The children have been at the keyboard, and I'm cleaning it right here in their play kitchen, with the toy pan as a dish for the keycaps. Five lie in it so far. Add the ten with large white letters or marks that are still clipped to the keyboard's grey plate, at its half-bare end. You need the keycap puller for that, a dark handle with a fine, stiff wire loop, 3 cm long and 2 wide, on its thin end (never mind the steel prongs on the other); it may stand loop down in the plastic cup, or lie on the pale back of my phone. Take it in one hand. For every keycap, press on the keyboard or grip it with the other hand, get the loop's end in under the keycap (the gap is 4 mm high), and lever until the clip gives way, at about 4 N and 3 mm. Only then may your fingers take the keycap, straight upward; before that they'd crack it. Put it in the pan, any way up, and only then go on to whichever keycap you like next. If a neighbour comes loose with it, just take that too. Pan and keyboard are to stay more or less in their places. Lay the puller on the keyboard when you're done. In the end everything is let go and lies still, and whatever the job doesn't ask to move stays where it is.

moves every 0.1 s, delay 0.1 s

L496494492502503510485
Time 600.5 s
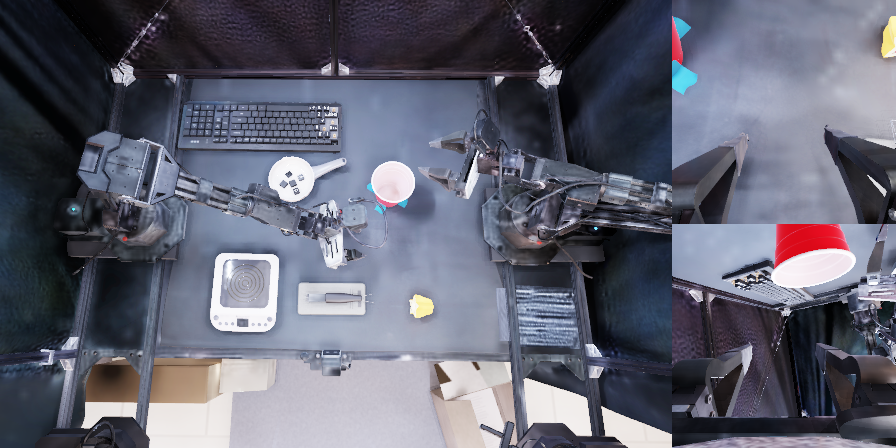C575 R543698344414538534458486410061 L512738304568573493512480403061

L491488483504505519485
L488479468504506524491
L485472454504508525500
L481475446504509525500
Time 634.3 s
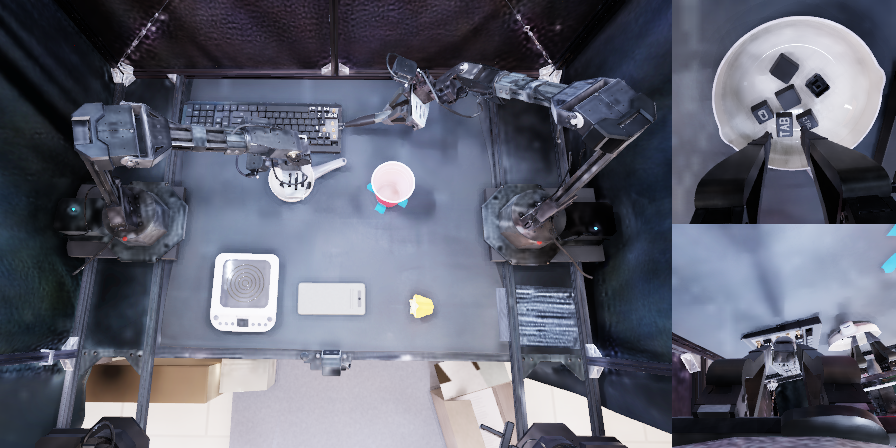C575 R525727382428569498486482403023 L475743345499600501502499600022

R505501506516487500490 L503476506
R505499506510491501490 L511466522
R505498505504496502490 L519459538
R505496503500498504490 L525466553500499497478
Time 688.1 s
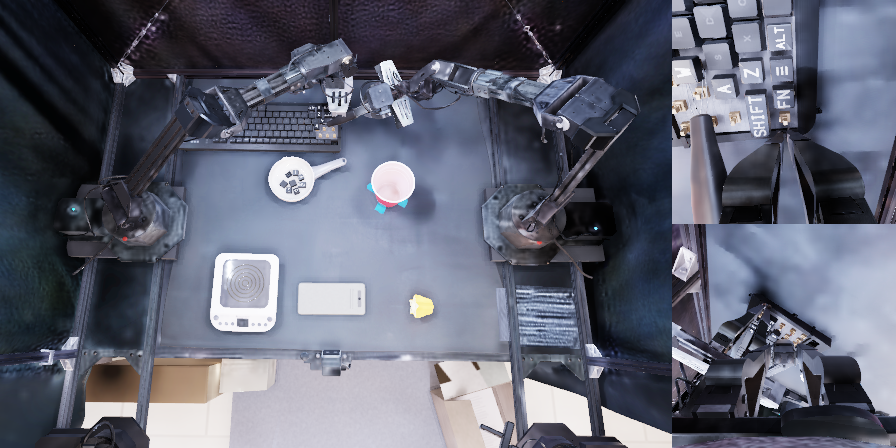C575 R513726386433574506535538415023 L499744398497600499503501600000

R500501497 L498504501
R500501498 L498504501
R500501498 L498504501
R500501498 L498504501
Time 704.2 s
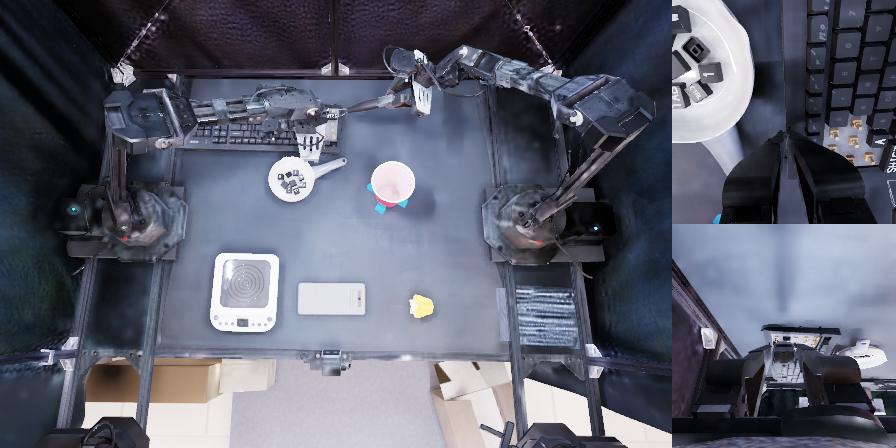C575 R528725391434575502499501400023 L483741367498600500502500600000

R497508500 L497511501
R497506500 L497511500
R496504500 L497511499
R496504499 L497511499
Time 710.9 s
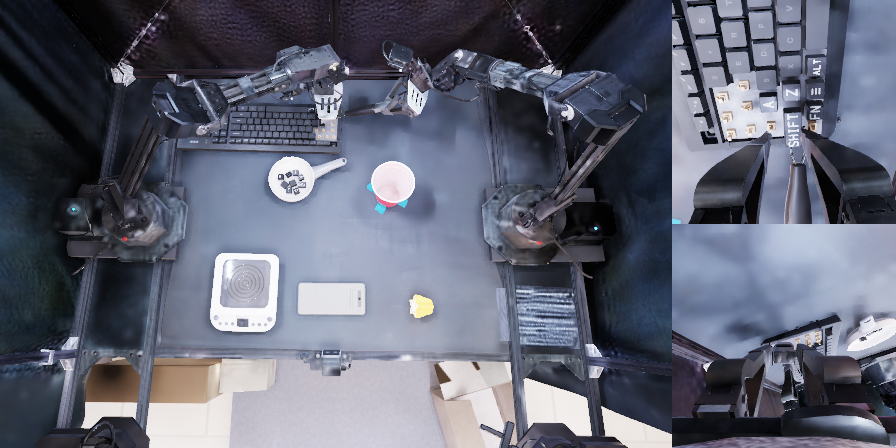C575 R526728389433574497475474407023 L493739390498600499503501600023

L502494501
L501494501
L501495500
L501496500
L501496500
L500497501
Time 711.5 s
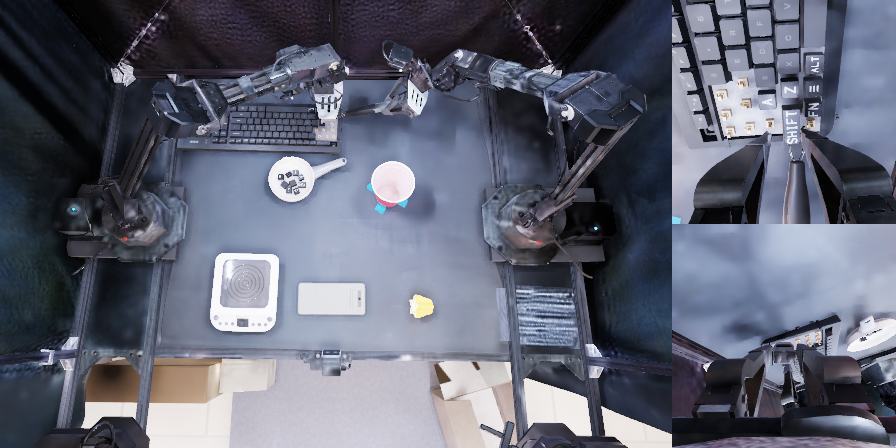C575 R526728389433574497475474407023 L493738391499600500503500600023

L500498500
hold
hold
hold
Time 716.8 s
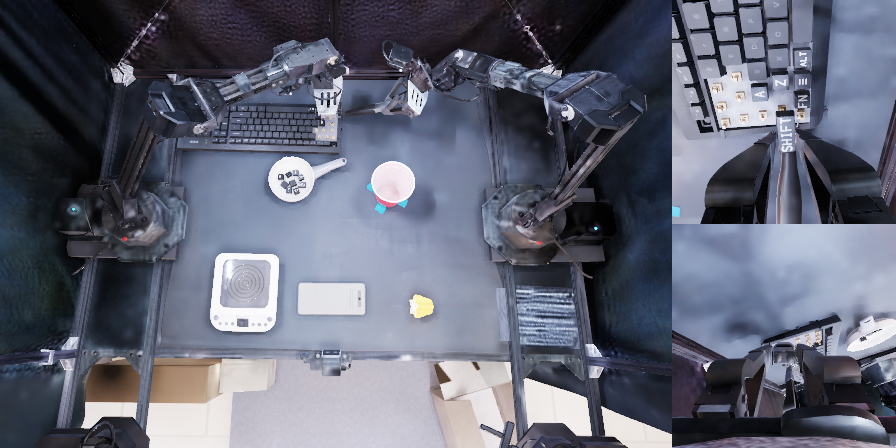C575 R526728389433574497475474407023 L493734392501600502502498600014

L483484460499501501490
L479490446
L476498439498501502490
L474502437499501502490
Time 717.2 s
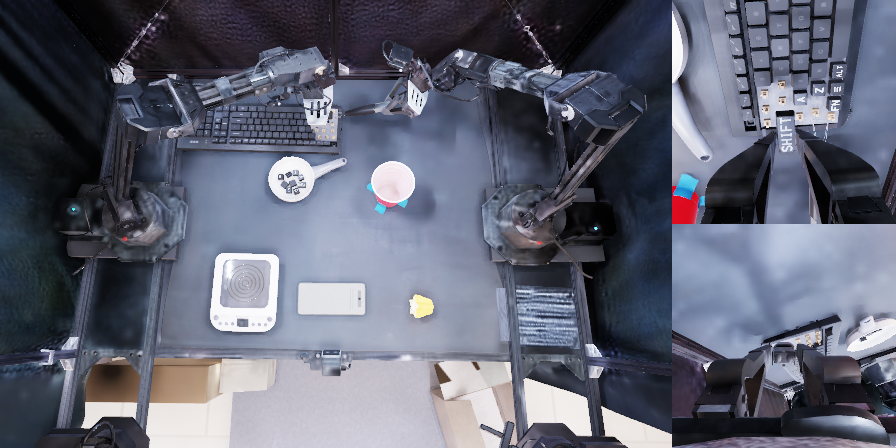C575 R526728389433574497475474407023 L487728380501600502502498600014

L472510438498501503490
L472515439499501503490
L475527447499501503490
L479535456
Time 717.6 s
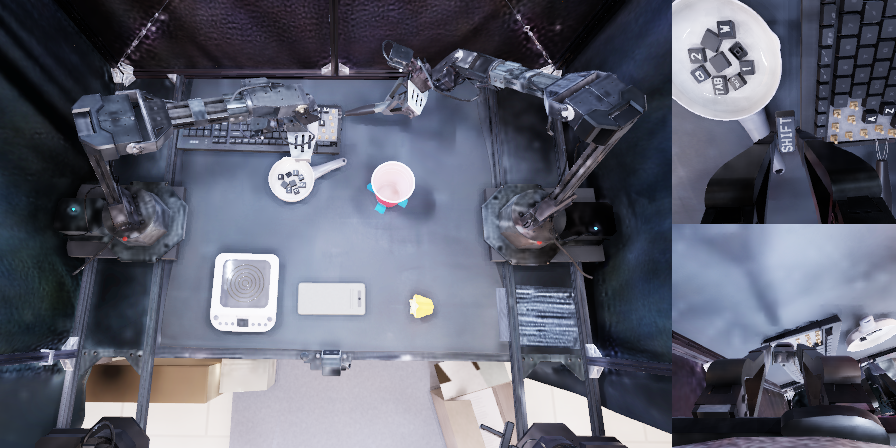C575 R526728389433574497475474407023 L478729357500600501503499600014

L485539472
L489536484
L493528492
L493524495499500503490
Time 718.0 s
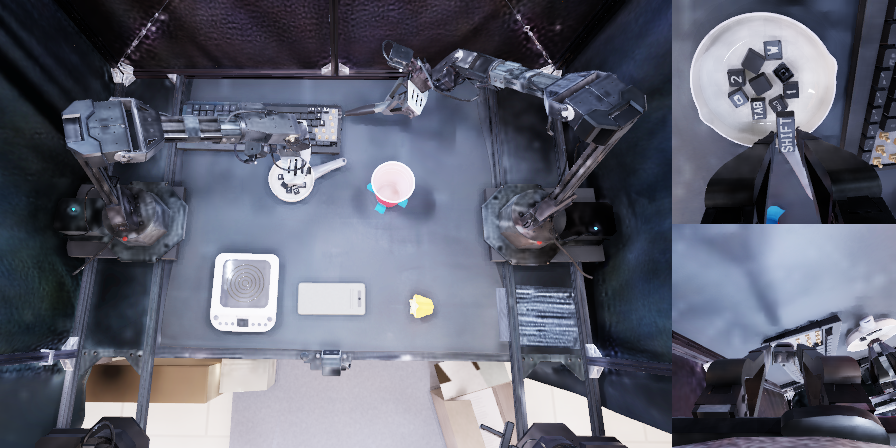C575 R526728389433574497475474407023 L476737351502600502503498600014

L494521495498500504490
L494519495498500504490
L493517495498500505490
L493517495498500505490
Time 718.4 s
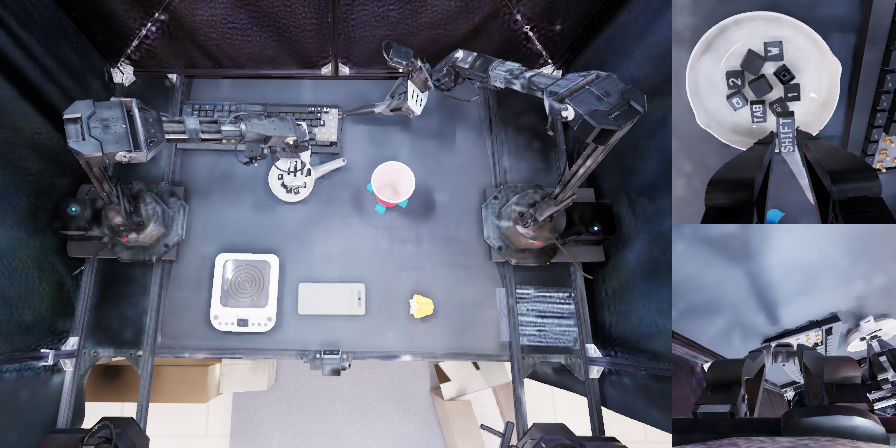C575 R526728389433574497475474407023 L476738351502600502503498600014

L493517495498500505490
L494516495499500504490
L495512496499501503490
L497507497
L498504499
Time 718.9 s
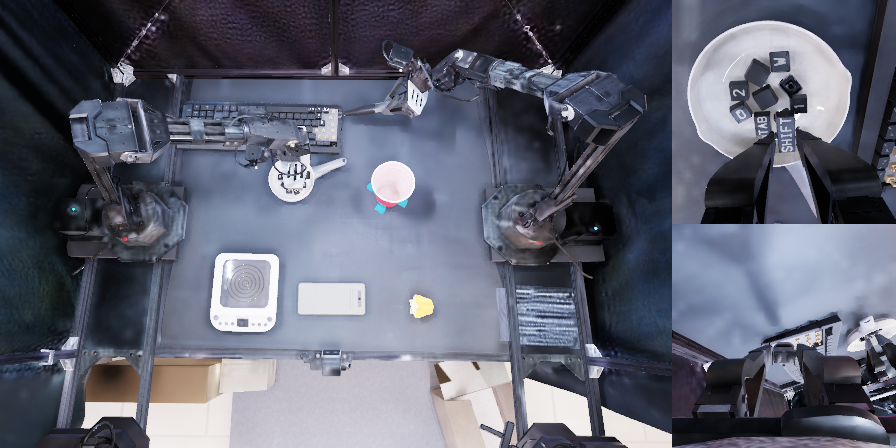C575 R526728389433574497475474407023 L474741350499600501503499600014

L499502499
hold
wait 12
R501500501505495500490 L500500501500500500514
R502500504510491500490 L500500501500499500508
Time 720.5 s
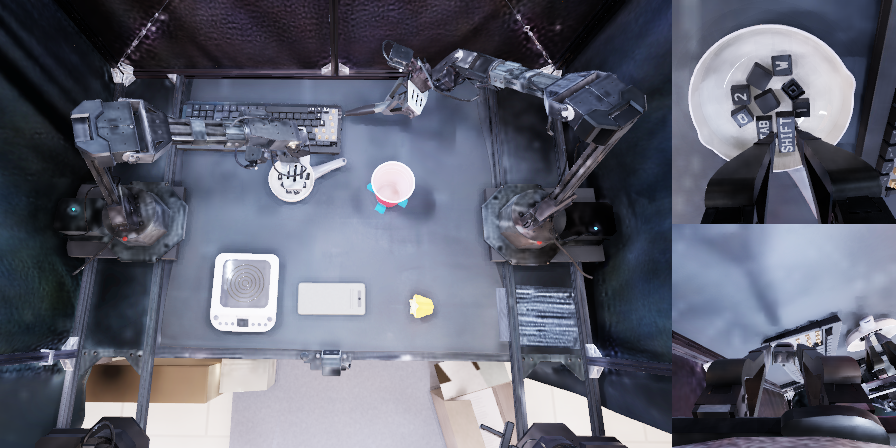C575 R526728389433574497476475406023 L474742350499600500503500600015

R503501505513488500490 L500500501500499500505
R503501505514487500490
R504501506514487500490 L502489502
R505500507514487500490 L503478503
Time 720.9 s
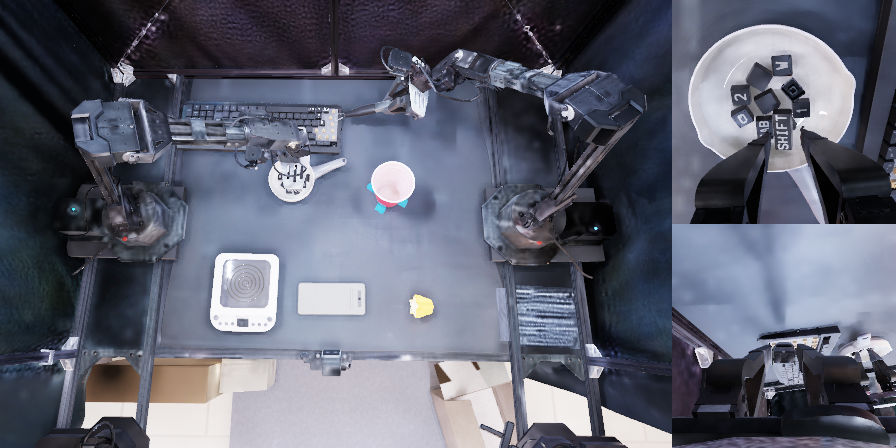C575 R526728390433574499492491401023 L474742350498600500504500600022

R505498506509492501490 L513468514
R505497506503496502490 L522460524
R504495505500498504490 L531466537501499497478
R504493504500498505490 L536478545501499498478
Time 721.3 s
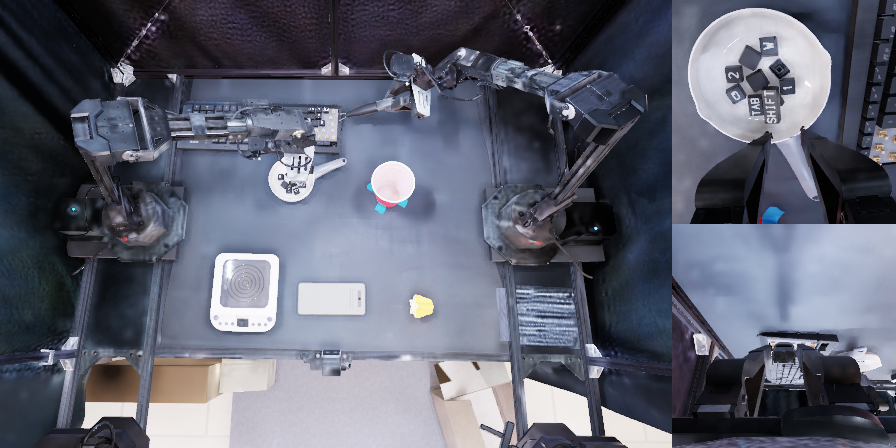C575 R528727391432573498503501400023 L479733355498600500504500600010

R502491504501500504490 L538491549500499499490
R501489504501501503490 L539497550
R495487499501502499490 L535504546
R492486495500503496490 L533508543
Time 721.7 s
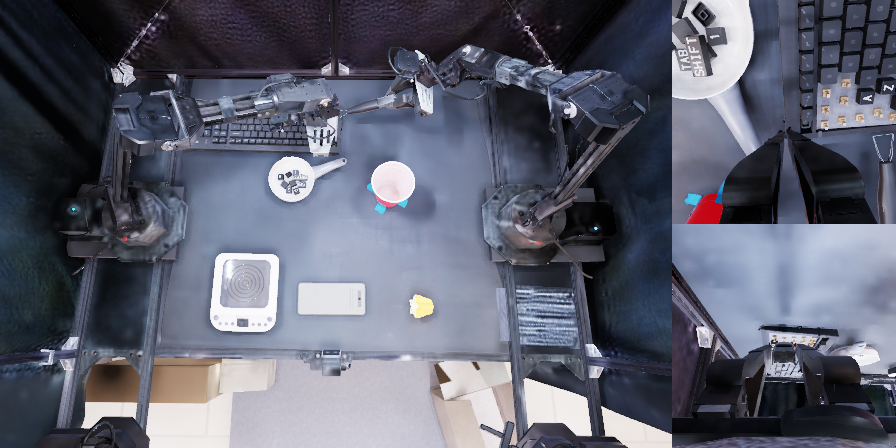C575 R528726392430571499503501400023 L490733368497600500504500600000

R486485493500503494490 L525511531
R481484491501502494490 L517514521
R480485490502501494490 L510510512
R480486490502501494490 L507506508
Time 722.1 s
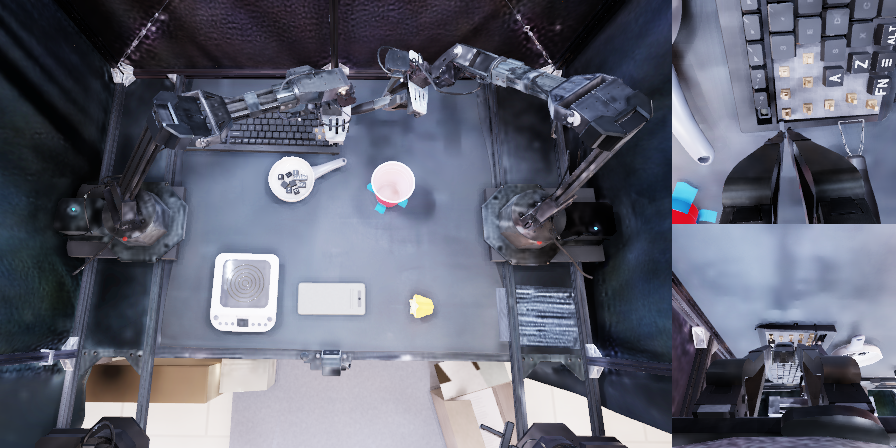C575 R524723389436577500499499400023 L497740377496600499504501600000

R483493492502501497490 L505501506501499497500
R485499494 L504498505
R490501498 L503495505
R495502500 L501495505
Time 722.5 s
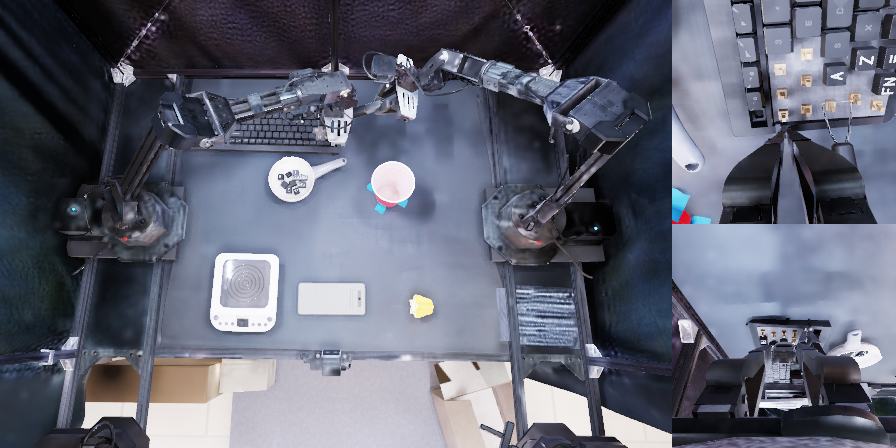C575 R519722386439579501499500400023 L498742378497600500504500600000

R497503500 L500495504
R498503499 L500495504
R499502499 L500495504
R499502499 L500495504
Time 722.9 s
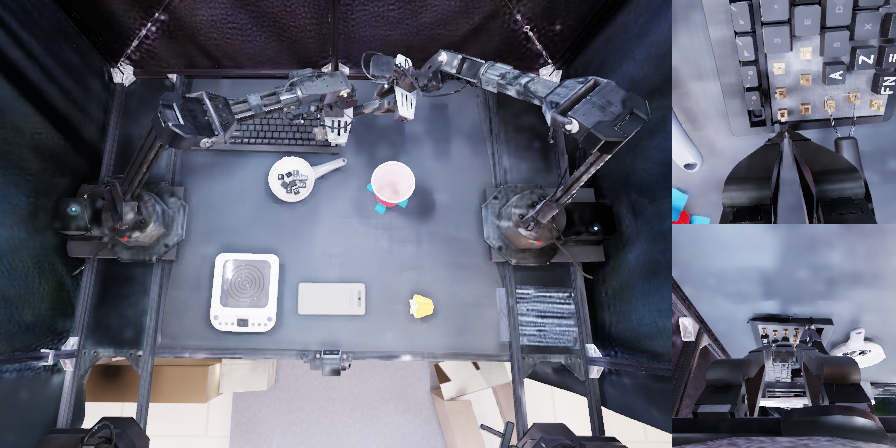C575 R519722386439579502498501400023 L499742378498600500504500600000

R499502499 L500495503
R499502499 L501495502
L501495502
L500496501
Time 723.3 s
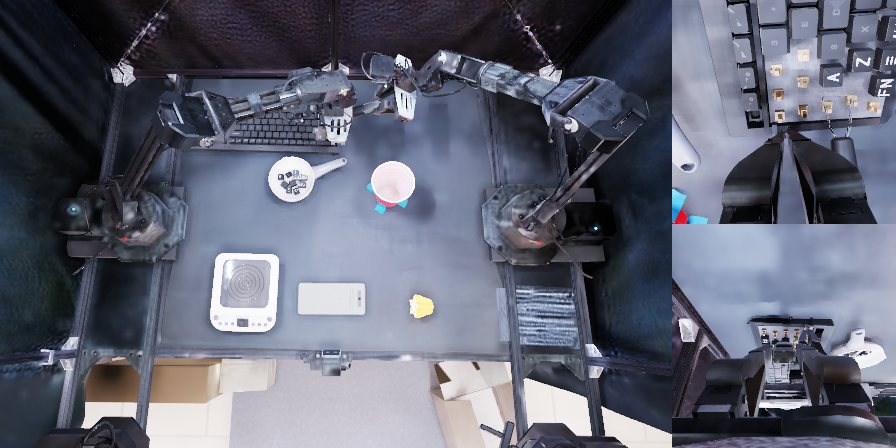C575 R518723386439579502498501400023 L498742378498600500503500600000

L501496502
L500496501
L501496501
L501497500
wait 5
R500503501 L500502500
R500506502500498500490 L499504500500501501500
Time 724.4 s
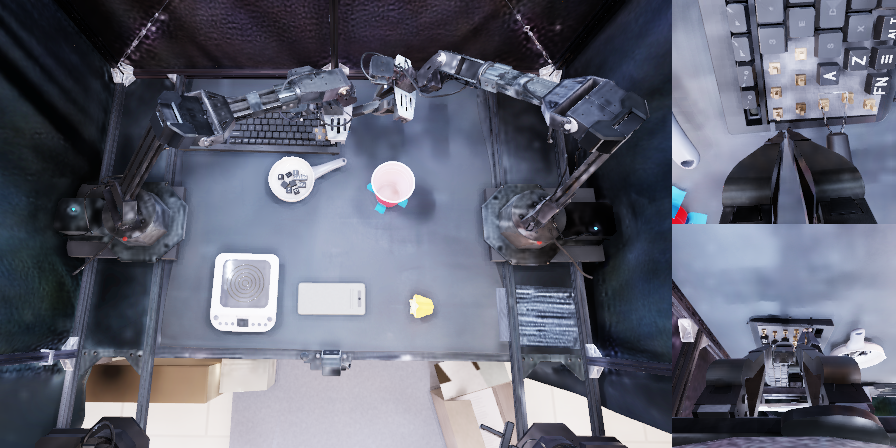C575 R518723386439579502498501400023 L498742379499600500503500600000

R501509503 L498508499
R501509504500498500490 L497511498499500503500
R501507504 L497511498
R501505505 L498510498
